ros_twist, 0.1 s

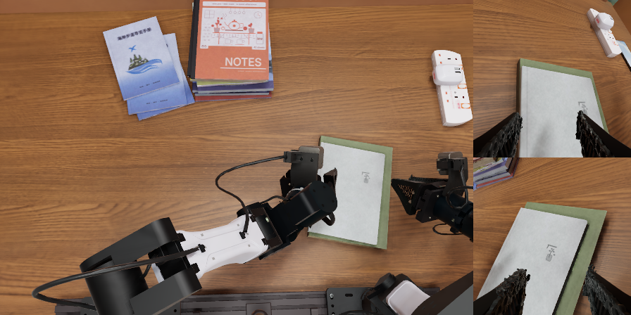R 234 -317 110, 64 44 -62, 20 -88 -42, 44. L 262 -149 107, 66 -54 -52, -29 -83 48, 44. Camera 32 35 897, 32 -1 -95, -3 -100 0

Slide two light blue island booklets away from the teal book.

right_twist: {linear: {x: 0.044, y: 0.163, z: 0.013}, angular: {x: -0.05, y: -0.09, z: -0.01}}
right_gripper: {position: 0.043}
left_twist: {linear: {x: 0.035, y: 0.146, z: -0.004}, angular: {x: 0.09, y: 0.01, z: 0.14}}
left_gripper: {position: 0.043}
